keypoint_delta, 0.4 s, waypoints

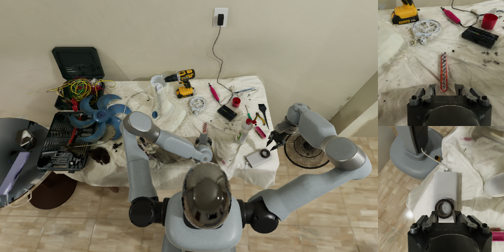R 428 1171 548, -22 97 -12, -48 1 88, 29. L 72 1229 649, 10 71 70, 99 -1 -13, 39. Camera 1273, -2 86 51, 100 2 0

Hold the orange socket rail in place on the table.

R500500500498500504502500496 L501530528496501499505500499
